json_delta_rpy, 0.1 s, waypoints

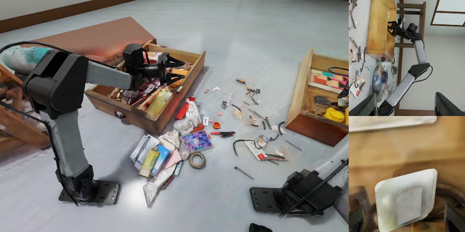R 403 -741 66, 33 -22 -92, -57 -82 0, 76. L 411 11 219, 6 -100 -2, 6 -1 100, 55. Camera -82 -2 555, 61 7 -79, 5 -100 -5

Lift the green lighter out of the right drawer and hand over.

{"right": {"position": {"x": -40.4, "y": 56.1, "z": 42.8}, "rotation": {"roll": 4.5, "pitch": 7.4, "yaw": 7.7}, "grip": 0.77}, "left": {"position": {"x": 0.0, "y": 0.0, "z": 0.5}, "rotation": {"roll": 0.1, "pitch": 0.0, "yaw": -0.1}, "grip": 0.55}}
